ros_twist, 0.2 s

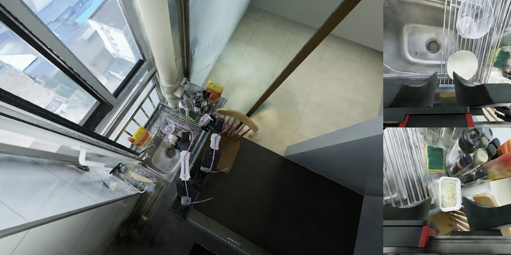R 157 -509 86, 73 -39 -57, -22 -91 34, 86. L 268 -222 128, 58 -4 -82, 11 -99 12, 42. Camera 60 -47 1349, 15 -27 -95, -88 -48 0

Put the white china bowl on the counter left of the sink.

right_twist: {linear: {x: 0.001, y: -0.004, z: 0.001}, angular: {x: 0.00, y: 0.00, z: 0.00}}
right_gripper: {position: 0.087}
left_twist: {linear: {x: 0.000, y: 0.000, z: 0.000}, angular: {x: 0.00, y: 0.00, z: 0.00}}
left_gripper: {position: 0.042}
